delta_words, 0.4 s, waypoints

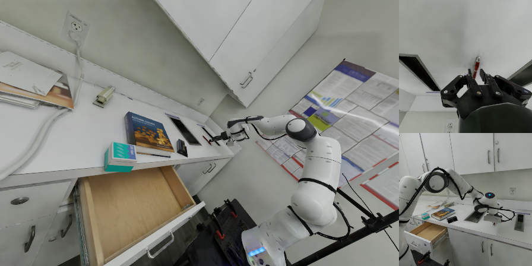R 380 326 1047, -36 88 30, -63 0 -77, 32. Camera 357, 22 29 93, 80 -60 0

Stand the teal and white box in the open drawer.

R left 15 up 113 near 54 tipnear 1 tipright 1 close 1
